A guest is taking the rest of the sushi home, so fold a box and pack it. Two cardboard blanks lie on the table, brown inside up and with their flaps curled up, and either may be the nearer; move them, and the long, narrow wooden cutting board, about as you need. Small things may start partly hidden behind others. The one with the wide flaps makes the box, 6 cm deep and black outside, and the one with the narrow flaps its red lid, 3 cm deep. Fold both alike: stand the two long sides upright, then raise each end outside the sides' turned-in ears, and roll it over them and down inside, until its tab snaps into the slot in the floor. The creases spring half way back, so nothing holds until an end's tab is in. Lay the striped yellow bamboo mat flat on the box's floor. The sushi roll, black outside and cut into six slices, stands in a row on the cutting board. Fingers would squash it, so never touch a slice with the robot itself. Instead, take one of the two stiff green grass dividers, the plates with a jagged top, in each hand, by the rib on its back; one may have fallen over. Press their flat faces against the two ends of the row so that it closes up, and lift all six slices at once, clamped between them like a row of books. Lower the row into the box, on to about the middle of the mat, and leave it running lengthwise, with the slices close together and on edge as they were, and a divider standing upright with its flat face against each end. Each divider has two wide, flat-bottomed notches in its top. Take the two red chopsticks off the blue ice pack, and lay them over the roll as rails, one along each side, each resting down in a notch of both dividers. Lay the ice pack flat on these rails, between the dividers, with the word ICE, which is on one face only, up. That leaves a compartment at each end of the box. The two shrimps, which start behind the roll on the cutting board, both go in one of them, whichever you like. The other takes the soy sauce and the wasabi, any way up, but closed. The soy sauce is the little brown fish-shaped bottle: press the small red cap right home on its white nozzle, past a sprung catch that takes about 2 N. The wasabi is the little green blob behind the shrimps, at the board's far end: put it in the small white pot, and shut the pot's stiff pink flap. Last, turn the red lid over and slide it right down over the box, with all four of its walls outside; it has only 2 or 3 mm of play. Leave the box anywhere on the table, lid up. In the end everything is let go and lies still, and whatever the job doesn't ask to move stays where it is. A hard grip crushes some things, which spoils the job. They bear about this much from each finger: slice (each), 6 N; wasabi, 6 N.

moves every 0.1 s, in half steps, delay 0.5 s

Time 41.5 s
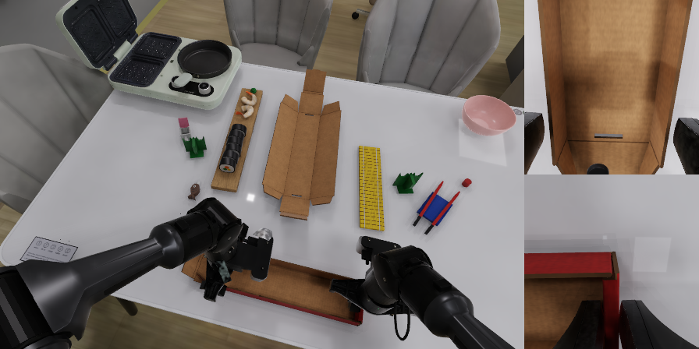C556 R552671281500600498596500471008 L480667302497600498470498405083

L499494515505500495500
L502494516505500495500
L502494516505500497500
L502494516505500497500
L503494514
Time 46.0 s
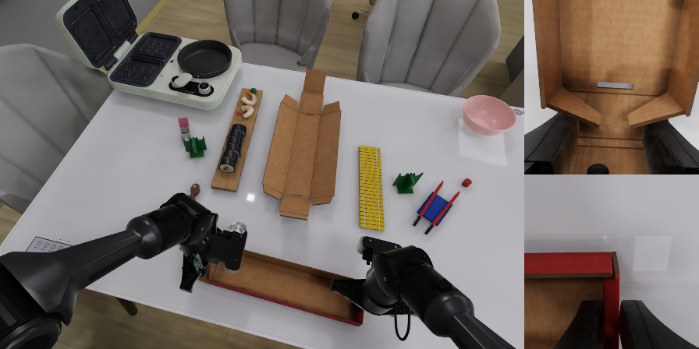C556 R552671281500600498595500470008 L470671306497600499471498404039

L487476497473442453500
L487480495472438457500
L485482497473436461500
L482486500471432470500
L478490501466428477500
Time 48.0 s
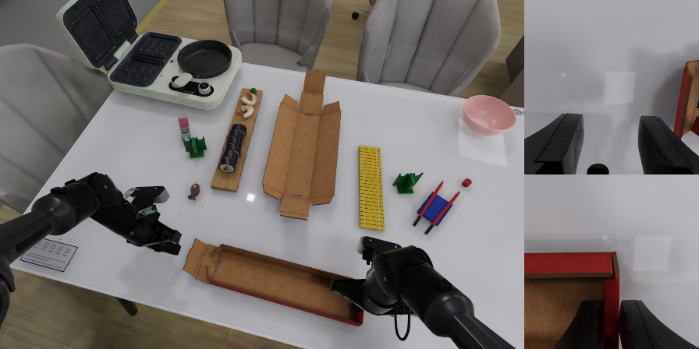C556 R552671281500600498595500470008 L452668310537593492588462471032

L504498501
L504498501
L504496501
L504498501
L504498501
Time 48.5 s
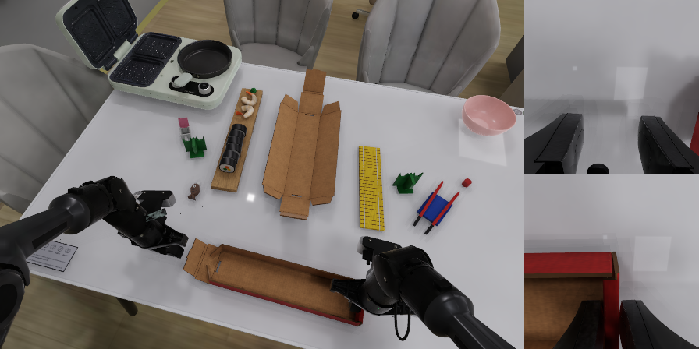C556 R552671281500600498595500470008 L452672310531595491590467472032

L504498499
L504498499
hold
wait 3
L517500492497502495500
L535498490498502490500
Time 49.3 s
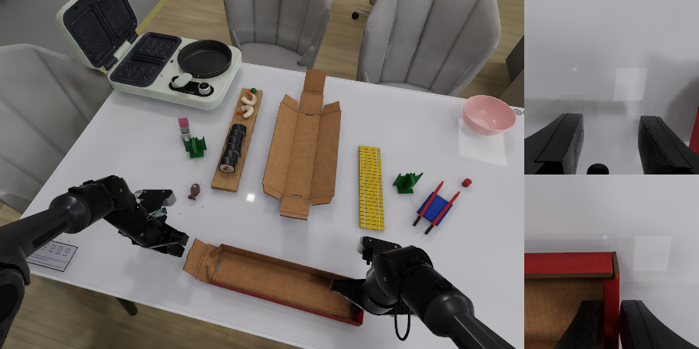C556 R552671281500600498595500470008 L452672310532594491590467472032

L542494486493502477500
L542490486490502465500
L542490484488502456500
L540488485487500452500
L543488482487500452500
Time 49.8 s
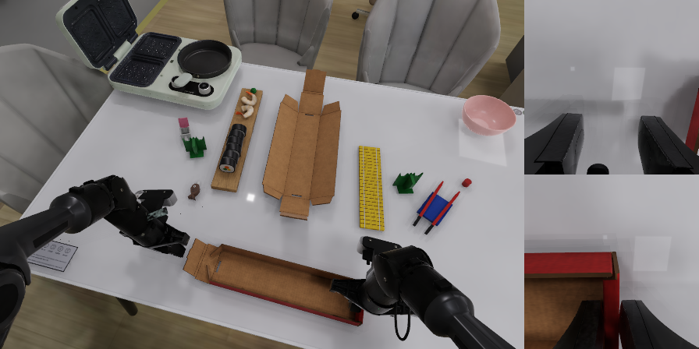C556 R552671281500600498595500470008 L454672310533594491590466472032

L548488479485502452500
L554490475487502462500
L555490473489502472500
L553490473492500481500
L553490471491502486500
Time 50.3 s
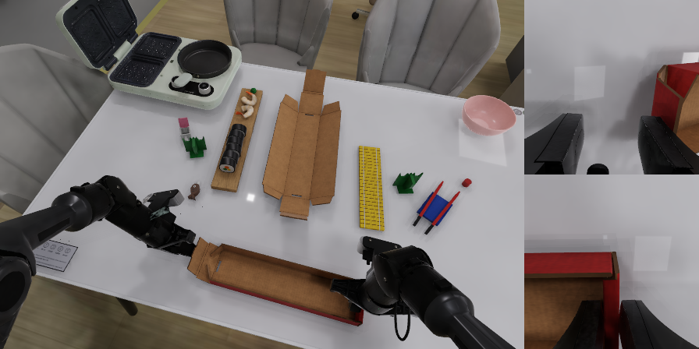C556 R552671281500600498595500470008 L463670308554583485578444473032

L545492473491502490500
L530494477492500494500
L524496478493500495500
L522496481494500499500
L522494481
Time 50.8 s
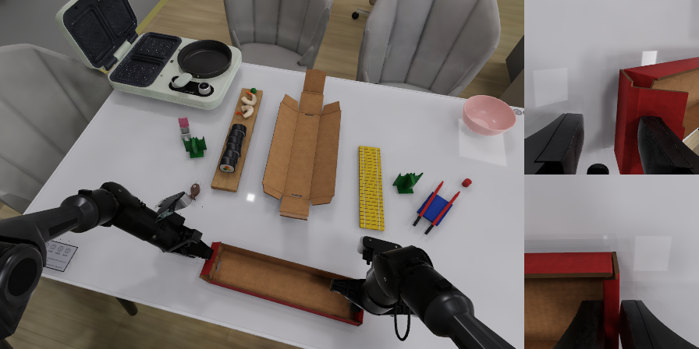C556 R552671281500600498595500470008 L472668307568571483567430476032

L522494481
L520492481496500501500
L521490483
L515490484
L508490488
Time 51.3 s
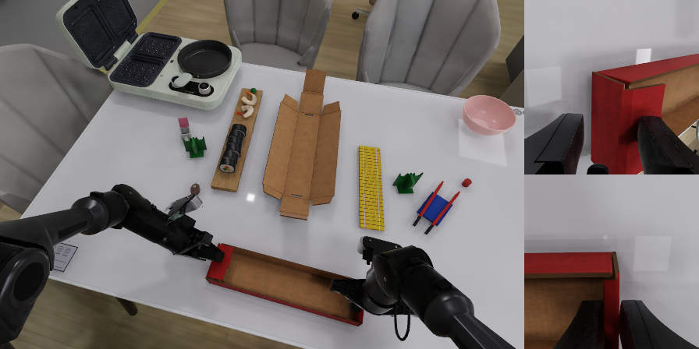C556 R552671281500600498595500470008 L477668305569570481565428476032

L504490491
L504490491
L504490491
L504490491
L504492491
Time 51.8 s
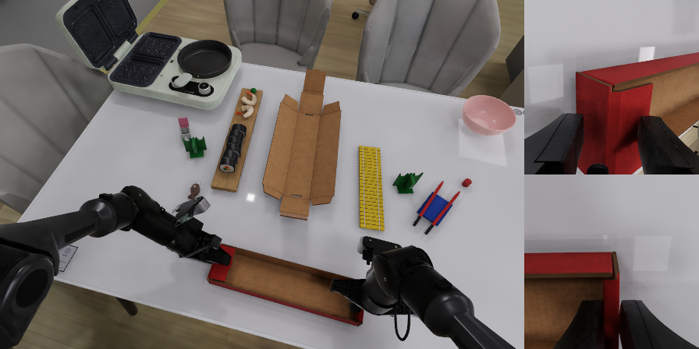C556 R552671281500600498595500470008 L480668304568571481567430476032

L504494491
L503496493
L503496493
L503496495
L503498495
L503498497
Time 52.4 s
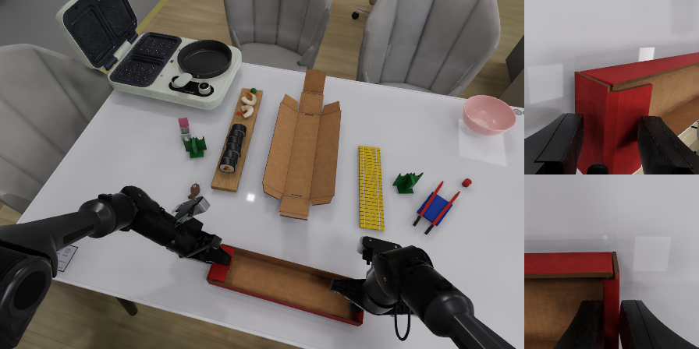C556 R552671281500600498596500470008 L480667303568571481567430477032

L503498497
hold
L500502498503500514490
L498506500509498529490
L498508502511498540494
L497510507515500546500
L498508509517500545500
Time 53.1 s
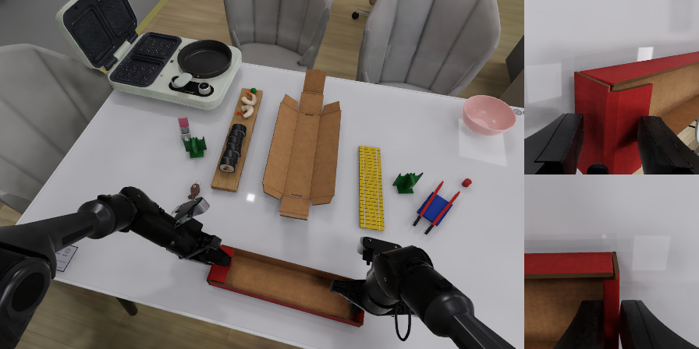C556 R552671281500600497596499471008 L481667303568570481567429477032

L497508513517498547500
L497508515519498547500
L498506519521498547500
L499506523522498544500
L499508525522498544500
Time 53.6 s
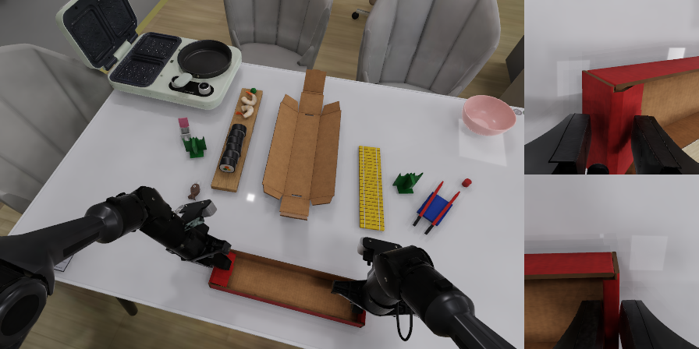C556 R553671280501600497596498472008 L481668301553583483579444475024

L498512525524498544500
L498518525522498544500
L498518525519500530500
L498514527516502517500
L500510529514502507500
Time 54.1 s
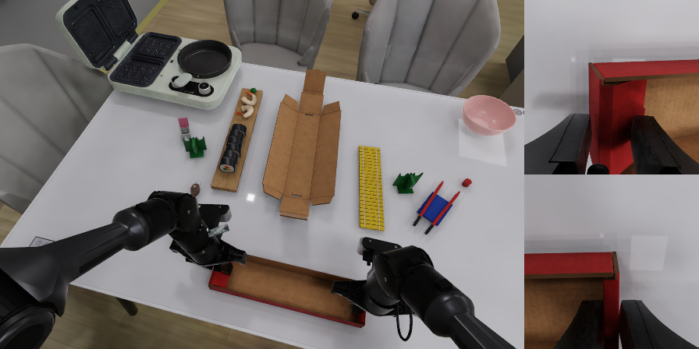C556 R553671280501600497596498472008 L480669300525596488592473472023

L502508528513502503500
L502508528513502501500
L502508528513504501500
L504506528512502499500
R503500497 L505502523510502498500
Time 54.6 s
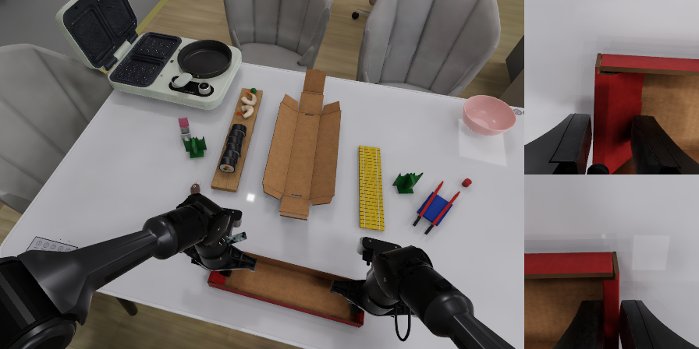C556 R552671281500600497596499471008 L479671300503600493596495472023

R505500497 L504498518507500496500
R505500497 L503498512505500497500
R503500495 L502498510
R503500495 L502498508
R501500496 L501498506
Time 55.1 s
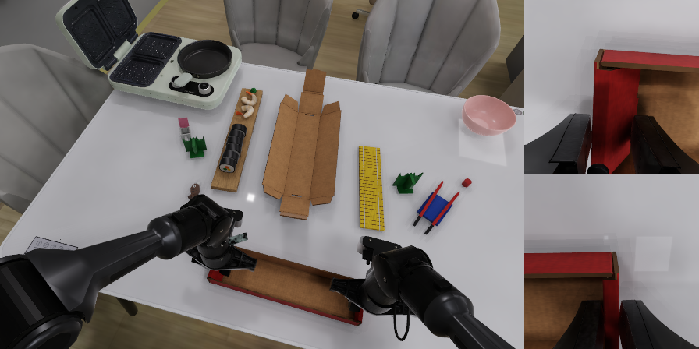C556 R552671281499600498595500469008 L479672301501600495596498471023

L501498504
L501498504
hold
L498498502502500500495
L495498503500500500495
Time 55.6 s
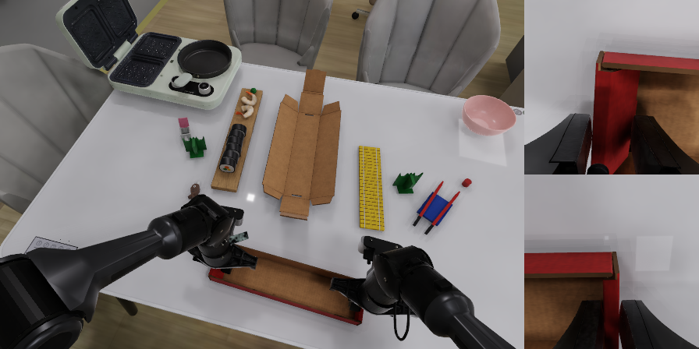C556 R552671281499600498595500468008 L479672302502600497595498470023

L492498502500500500493
L492498502500500500493
L490498502500500500493
L490498500500500500494
L492498500500500500495
L494498499500500500495
L494498499500498500495
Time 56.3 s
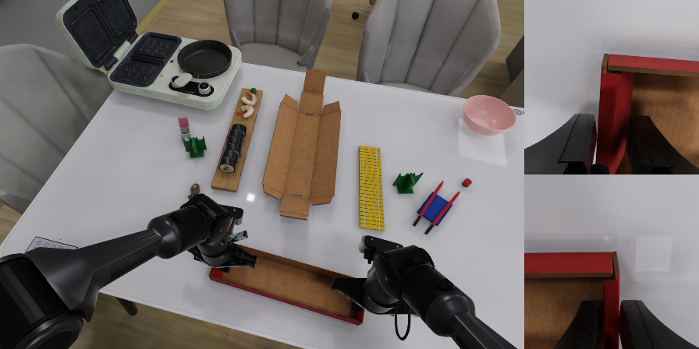C556 R552671281499600498595500468008 L479672303502600498595498470016

L496498499500498500495
L496498499500498500495
L496498499500498500495
L496498499500498500506
hold
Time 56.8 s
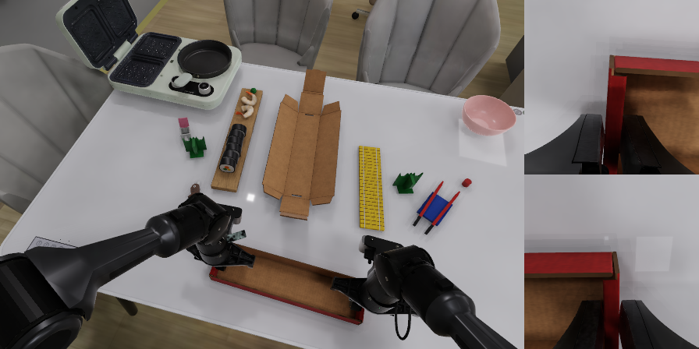C556 R552671281499600498595500468008 L478672303501600498595498469009

hold
hold
hold
R502500500498500500540 L500500500500498500490
R502500500498500500540
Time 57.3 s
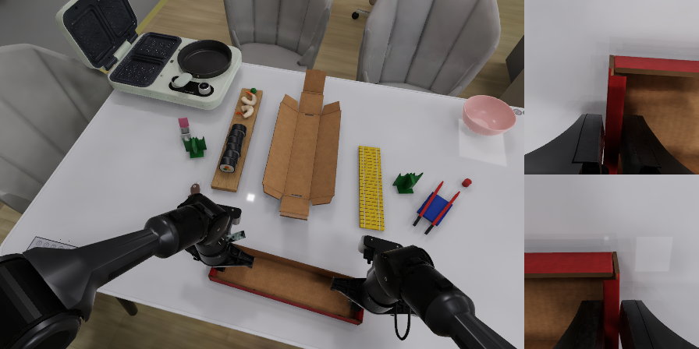C556 R552671281499600498595500469008 L478672303501600498595498469009

R502500502500506500540
R504500507502514502540 L501500496
R504500507502514502531 L501500496
R502500508504512501515 L501500496
R502500508502508502500 L501500496
R501500506
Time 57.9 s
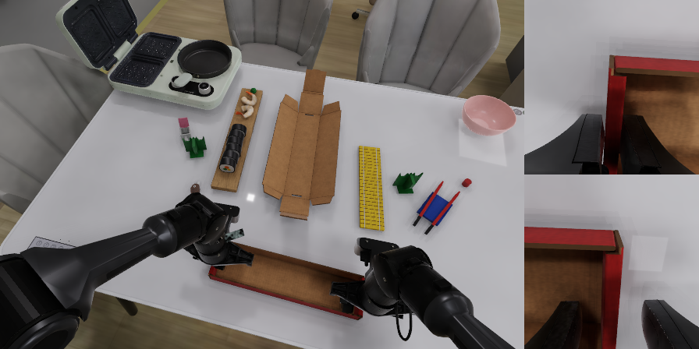C556 R552671280500600496597499476045 L477672304502600499596498471009

hold
hold
R495454507519500496500
R494410512535500492500
R474406549540498489500
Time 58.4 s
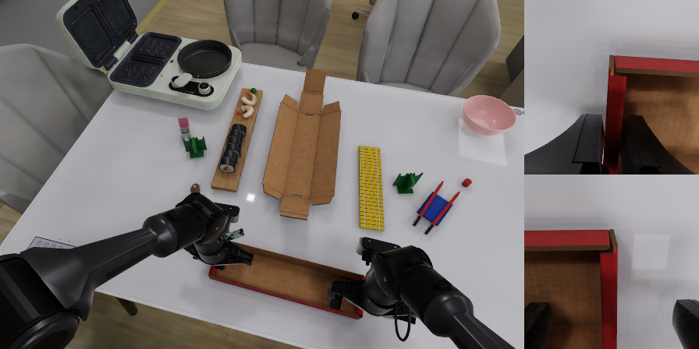C556 R552671280500600497596499471083 L477672304502600499596498471009

R455428580536494488500
R435452603532492487500 L457490502
R425462612530492487500 L413478507500498500492
R418468609530492489500 L376482506498494502492
R413466606533492490500 L360494499498488502492
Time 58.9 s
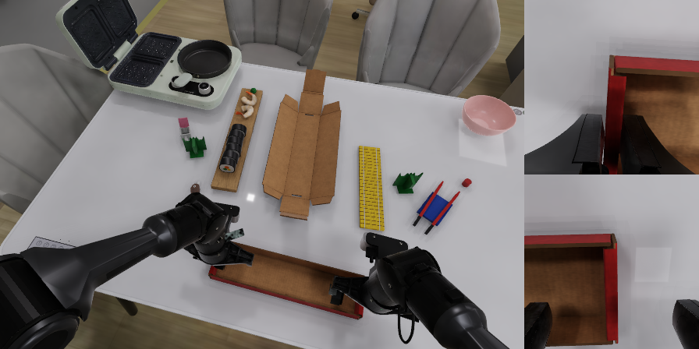C556 R551664283502600508595501470083 L477672304502600499596498471009

R415466593531492493500 L359504493496488501492
R418462582532494495500 L361506495498486500492
R431462565528494498500 L364508498500488498492
R441462555526496498500 L364508498500488498492
R458462540520496499500 L364508498500488498492
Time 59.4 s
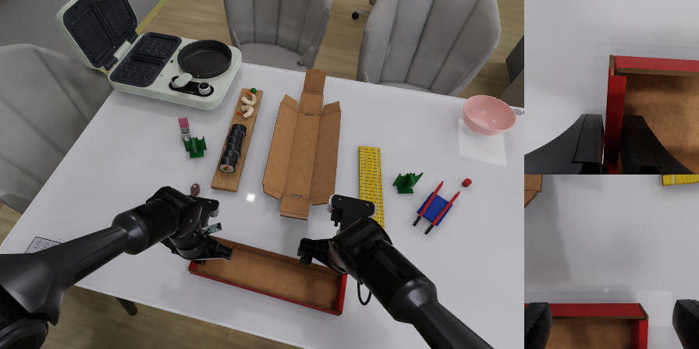C556 R538657303508596528596500474083 L465669305502600500596498471009

R472462531518496498500 L364508496500488500492
R486464522514496499500 L364510496500484500492
R493464516514496499500 L364510496500482500492
R497464513512496499500 L364512498500474498492
R497464513512496499500 L363512501500466498492
